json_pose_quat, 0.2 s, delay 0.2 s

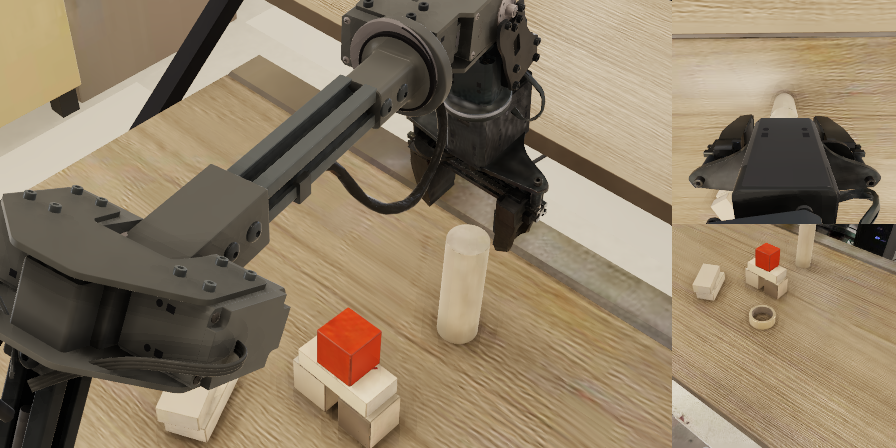R 443 74 121, 14 1 -99, -2 -100 -1, 50. Camera 36 -192 576, 52 49 -70, 69 -73 0
{"arm": {"position": [0.443, 0.074, 0.121], "rotation": [0.004, -0.997, 0.008, -0.072], "gripper": 0.050}}

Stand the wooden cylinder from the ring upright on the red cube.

{"arm": {"position": [0.443, 0.075, 0.086], "rotation": [0.002, -0.998, 0.008, -0.068], "gripper": 0.052}}
